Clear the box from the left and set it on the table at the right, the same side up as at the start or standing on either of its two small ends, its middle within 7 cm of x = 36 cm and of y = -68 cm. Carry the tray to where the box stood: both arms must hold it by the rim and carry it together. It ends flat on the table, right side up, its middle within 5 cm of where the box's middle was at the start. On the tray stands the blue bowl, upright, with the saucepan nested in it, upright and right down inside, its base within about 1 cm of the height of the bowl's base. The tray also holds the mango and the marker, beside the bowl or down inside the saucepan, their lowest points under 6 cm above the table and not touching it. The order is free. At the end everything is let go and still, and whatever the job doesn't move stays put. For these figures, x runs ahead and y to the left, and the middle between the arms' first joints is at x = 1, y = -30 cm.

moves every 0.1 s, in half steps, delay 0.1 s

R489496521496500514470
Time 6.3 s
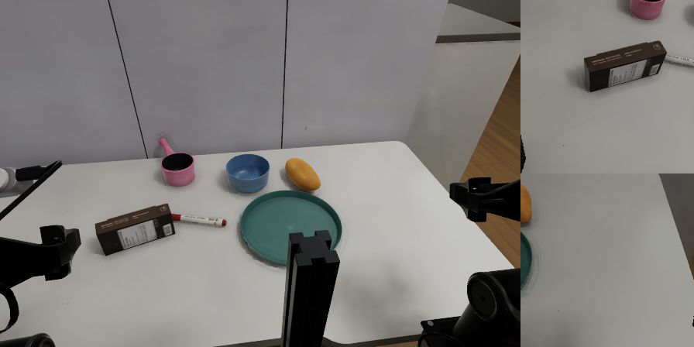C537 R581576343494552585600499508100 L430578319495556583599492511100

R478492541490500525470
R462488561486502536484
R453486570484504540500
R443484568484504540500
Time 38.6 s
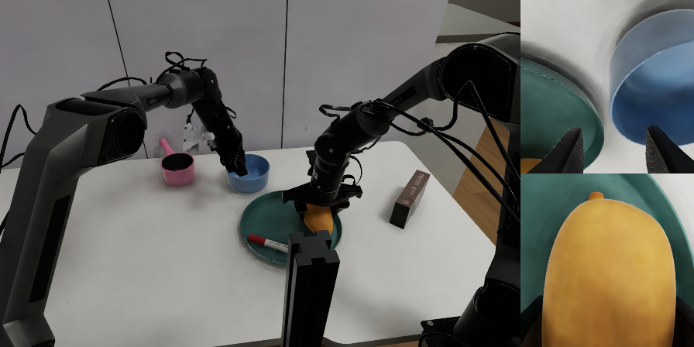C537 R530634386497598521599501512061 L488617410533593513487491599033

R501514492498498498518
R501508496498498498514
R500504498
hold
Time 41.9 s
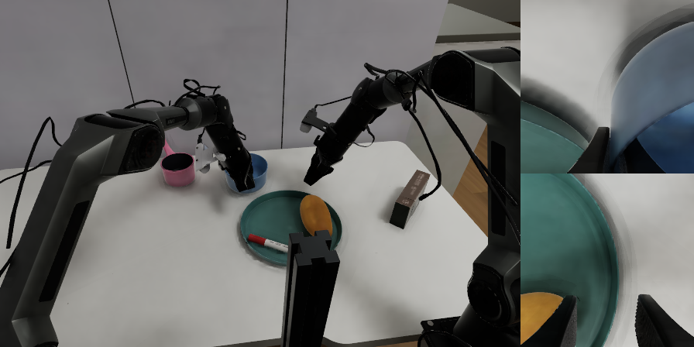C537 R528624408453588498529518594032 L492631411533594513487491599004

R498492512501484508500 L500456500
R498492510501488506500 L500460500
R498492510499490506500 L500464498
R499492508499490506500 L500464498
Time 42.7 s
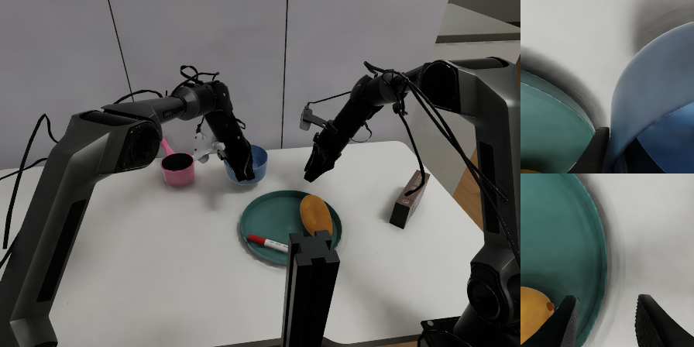C537 R528624412451586491514518597032 L492624411533594513487491599004

R500492502 L500482498
R500492500 L500484498
R500492500 L500484498
R500492502 L500484498
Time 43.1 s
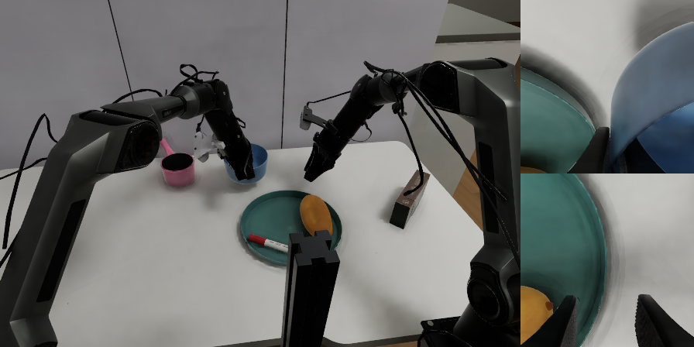C537 R528624412450586490513518597032 L492623411533594513487491599004

R500494502 L500486498
R500496502 L500490500
L500494502
hold
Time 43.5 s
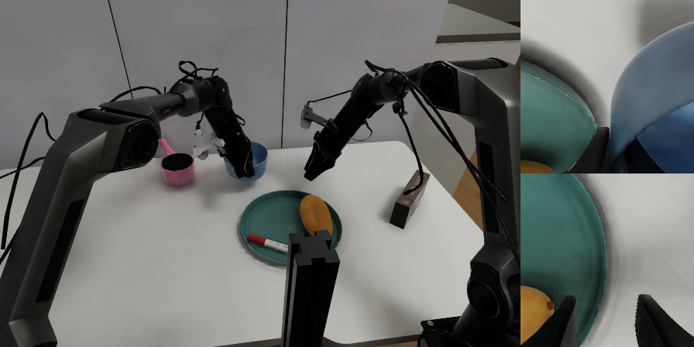C537 R528624412450586490513519597032 L492621411533594513487491599004

hold
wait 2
L507502479500504500497
L513504455500510500497
L520506434500514500497
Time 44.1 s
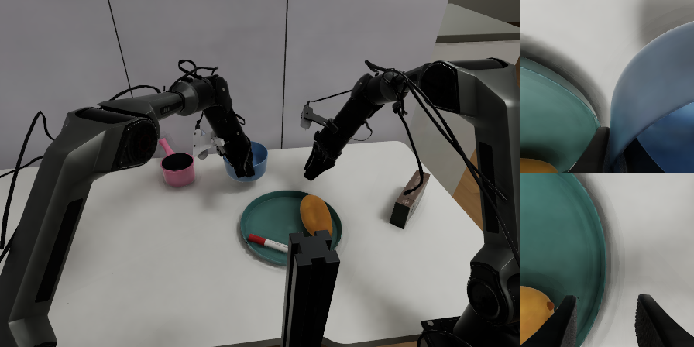C537 R528624412450586490513519597032 L492621409532594512488492599004

L527506429502518498497
L531506428503518496497
L531506428503516496497
L529506428501516496497
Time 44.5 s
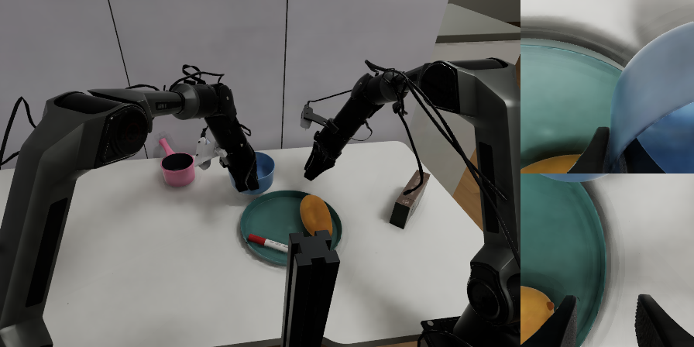C537 R528624412450586490513519597032 L495621397533594508497492600004

L527506427500516498497
L527506427500516498497
L527508431502516498497
L519506452503510496497
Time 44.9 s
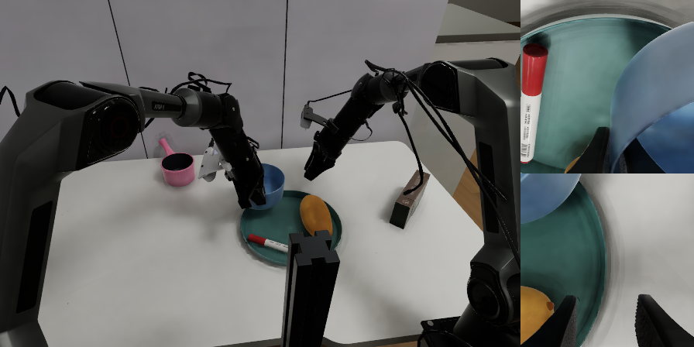C537 R528624412450586490513519597032 L499621385534594505506492600004

L516516464501508496497
L512524472500506498497
L512526474500506498497
L509528479
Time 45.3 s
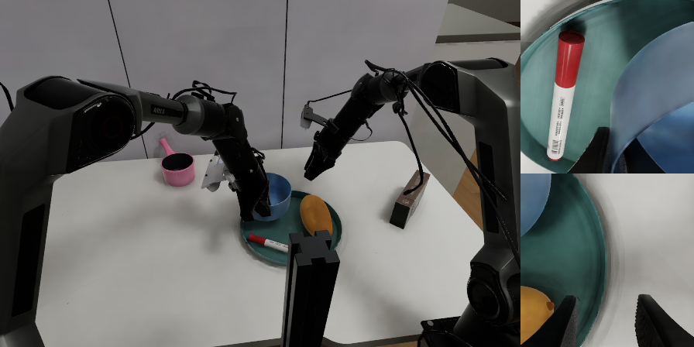C537 R528624412450586490513519597032 L502623378534594504511492599004

L506526487
L505524495
L505524497
L503522496
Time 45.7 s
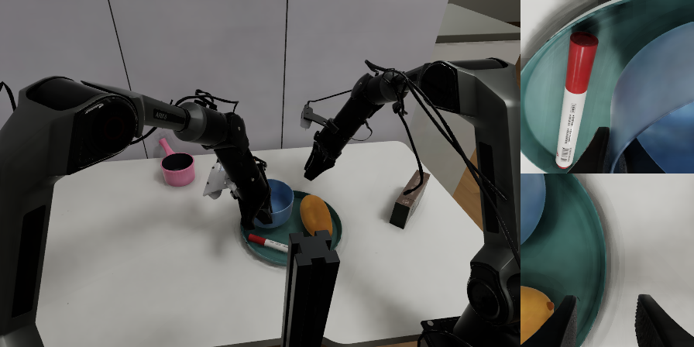C537 R528624412450586490513519597032 L503626377535594504513491599004

L501526494
L501530494
L501532494
L501528494
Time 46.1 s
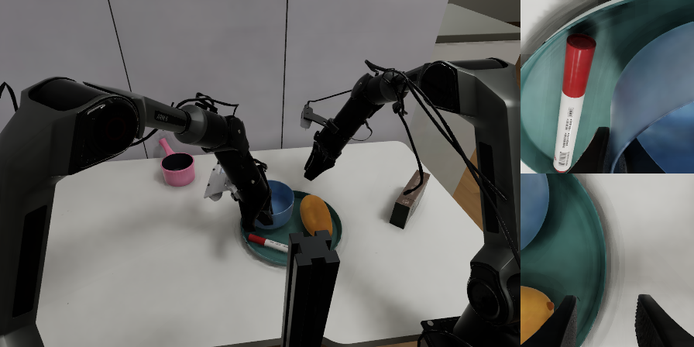C537 R528624412450586490513519597032 L503627377535593505513490599004

L501522494
L499518494
L499518494
L499518494498500500519
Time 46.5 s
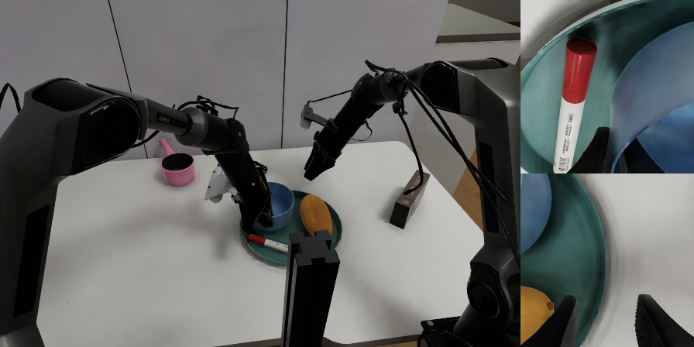C537 R528624412450586490513519597032 L503628377535593504513490599004

L501516494498500500519
L501514496498500500512
L499510496
L498506498
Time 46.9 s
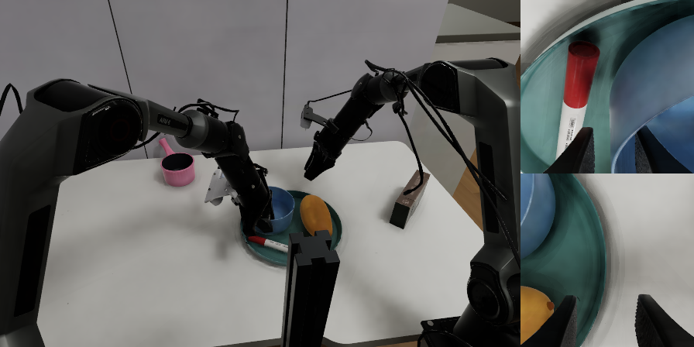C537 R528624412450586490513519597032 L503630376536593504513491599022

hold
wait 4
L490478498
L482454497
L481438481502500500500
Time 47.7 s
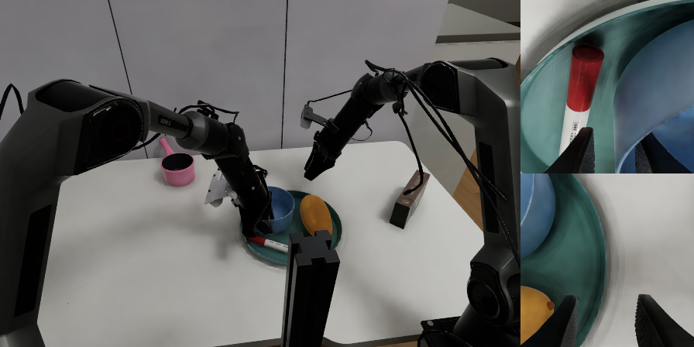C537 R528624412450586490513519597032 L503629376536593504513491599022

L481432467504500501500
L496458447508500501500
L510482437508500501500
L514494450506500501500
